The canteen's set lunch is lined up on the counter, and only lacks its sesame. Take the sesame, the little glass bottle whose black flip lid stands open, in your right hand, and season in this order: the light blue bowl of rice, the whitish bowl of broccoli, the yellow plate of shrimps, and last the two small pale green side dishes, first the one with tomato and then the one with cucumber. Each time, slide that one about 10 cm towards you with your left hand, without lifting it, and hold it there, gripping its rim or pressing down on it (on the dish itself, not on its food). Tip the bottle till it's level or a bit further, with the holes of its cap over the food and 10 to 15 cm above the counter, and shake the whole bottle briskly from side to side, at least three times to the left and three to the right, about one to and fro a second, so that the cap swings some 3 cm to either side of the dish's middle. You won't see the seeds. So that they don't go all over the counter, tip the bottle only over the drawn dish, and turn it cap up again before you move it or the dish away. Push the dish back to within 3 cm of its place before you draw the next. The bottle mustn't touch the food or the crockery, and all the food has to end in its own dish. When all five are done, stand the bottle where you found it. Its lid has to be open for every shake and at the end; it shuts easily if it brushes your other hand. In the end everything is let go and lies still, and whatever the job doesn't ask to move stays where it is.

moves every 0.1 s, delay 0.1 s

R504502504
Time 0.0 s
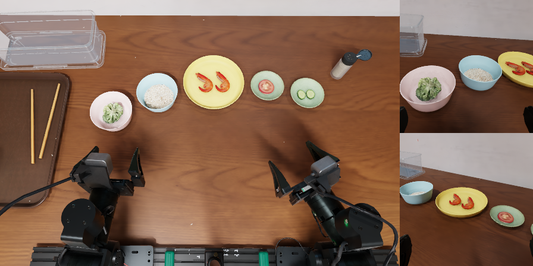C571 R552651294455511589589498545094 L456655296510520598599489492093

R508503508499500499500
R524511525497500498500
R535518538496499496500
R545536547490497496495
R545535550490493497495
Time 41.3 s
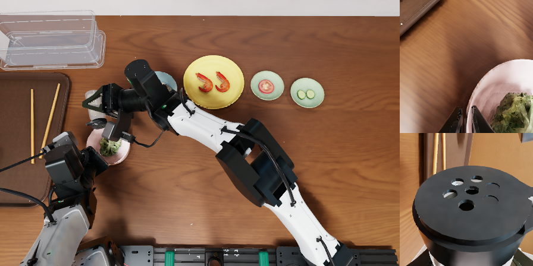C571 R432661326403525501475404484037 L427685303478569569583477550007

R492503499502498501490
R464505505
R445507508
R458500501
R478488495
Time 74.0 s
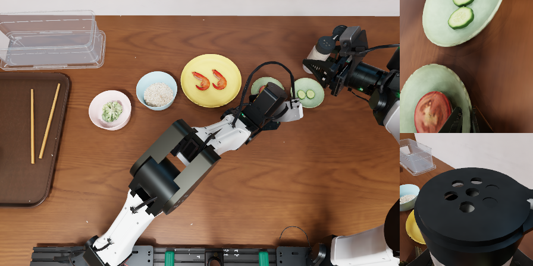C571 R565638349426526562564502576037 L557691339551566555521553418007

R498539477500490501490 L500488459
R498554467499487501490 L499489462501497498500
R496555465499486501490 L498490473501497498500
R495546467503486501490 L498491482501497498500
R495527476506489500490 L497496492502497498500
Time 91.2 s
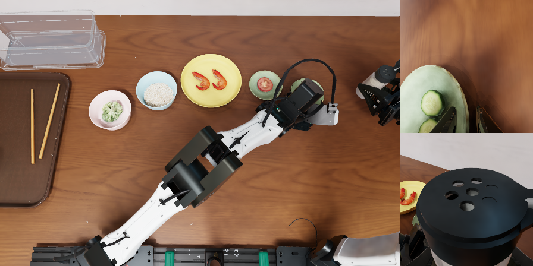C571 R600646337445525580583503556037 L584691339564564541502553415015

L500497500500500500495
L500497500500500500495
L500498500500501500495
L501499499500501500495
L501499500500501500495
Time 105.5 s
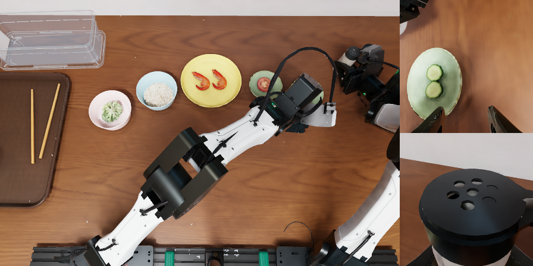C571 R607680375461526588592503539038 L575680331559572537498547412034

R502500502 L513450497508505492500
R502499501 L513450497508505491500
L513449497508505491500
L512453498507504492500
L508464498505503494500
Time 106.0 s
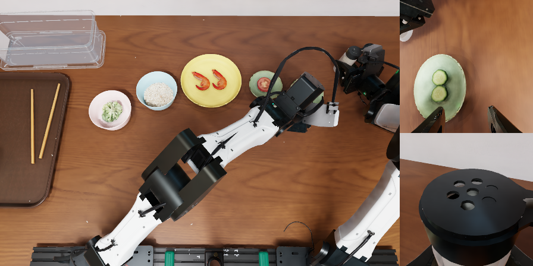C571 R608680375462526589592502539038 L576675331562569537498549413034

L505479500503502496500
L502492501
L501499502
L501499502
L501499502
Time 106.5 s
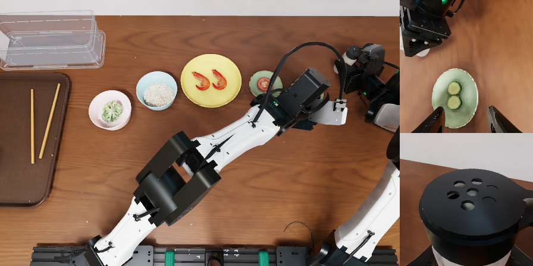C571 R608680375462526589592502539038 L578668330566565538497552415034

L501499502
L500499502
L501499502
L500499502
hold
L499502501
L499502501
R500504500 L499502501
R500508499 L499502501
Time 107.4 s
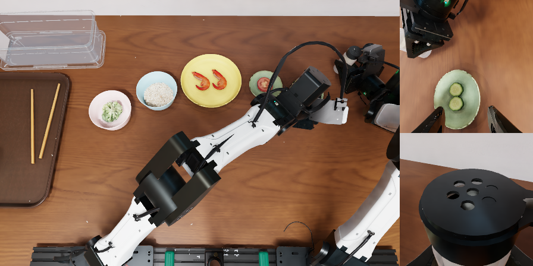C571 R608680375462525589592502539038 L578668330567564538498553415034

R500512498 L499502501
R500515498 L499502501
R500514498 L499502501
R501512498 L499502501
R501509498 L500502500
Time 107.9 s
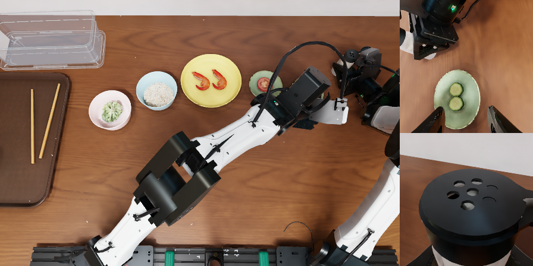C571 R608684375462525589592502539038 L578667330567564538498553415034

R501506499 L500502500
R501504499
R501502499
hold
hold
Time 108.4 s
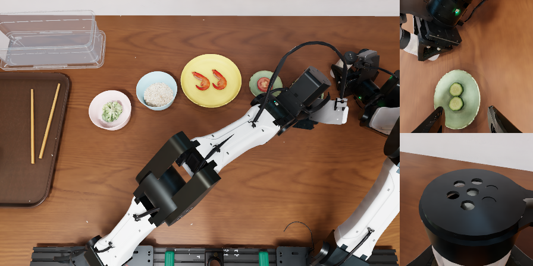C571 R608686375462525589592502539038 L578667330567564538498553415034

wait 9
R499501500499500500538
R499501500499500500538
R500501499499500500529
hold
hold
hold
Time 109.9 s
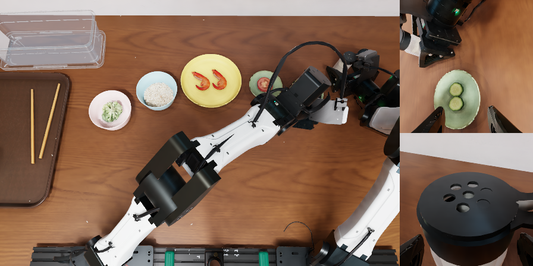C571 R608686375462526589592502539074 L578667330567564538498553415034

hold
R501488497
R502477495
R506465485
R511453476504500499500
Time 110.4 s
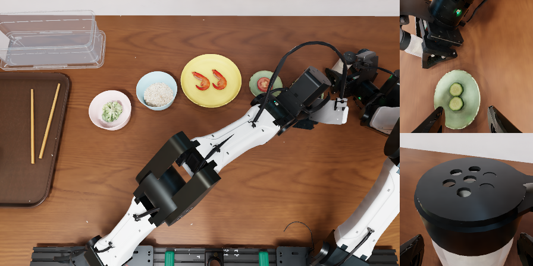C571 R607686374461529588592505539074 L578667330567564538498553415034

R517451465504500499500
R520455457
R516460458
R512461462503499498500
R505470473503498498500
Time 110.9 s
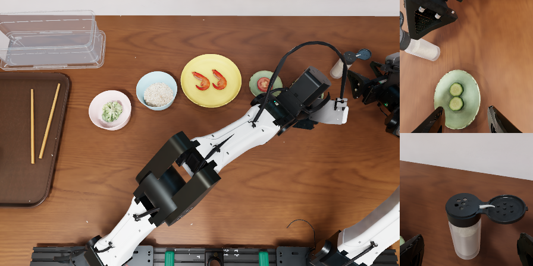C571 R615670361463527589593505537074 L578667330567564538498553415034

R501479481502498499500
R498489488
R498494491
R499495493
R499495493
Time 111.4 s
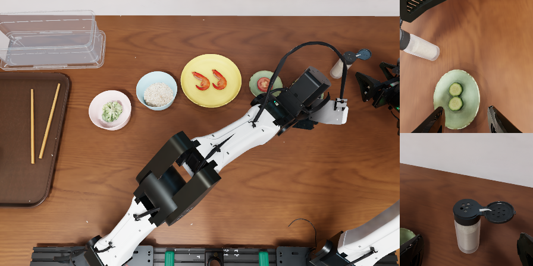C571 R616665357462526589592503539074 L578668330567564538498553415034

R500495493
R500495493
R500494495
R500496497
R499499499
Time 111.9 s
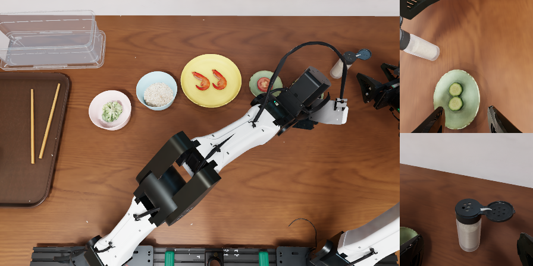C571 R616663356462526589592503539074 L578668330567564538498553415034

R500501499
hold
hold
hold
hold
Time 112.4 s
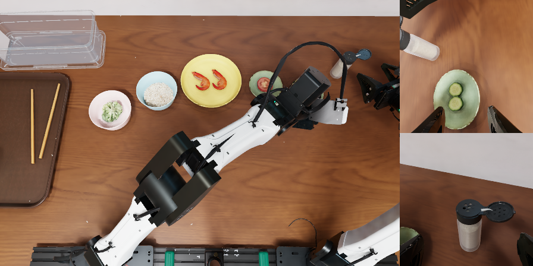C571 R616663355462526589592503539074 L578668330567564538498553415034

hold
hold
hold
hold
hold
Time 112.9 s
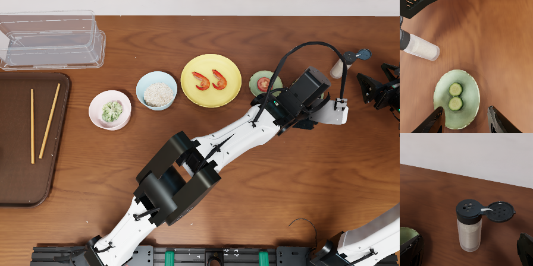C571 R616663355462526589592503539074 L578668330567564538498553415034

hold
hold
hold
hold
hold
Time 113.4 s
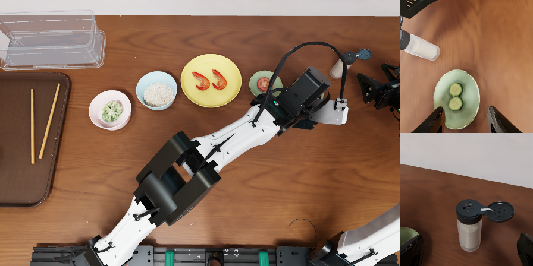C571 R616663355462526589592503539074 L578668330567564538498553415034

done
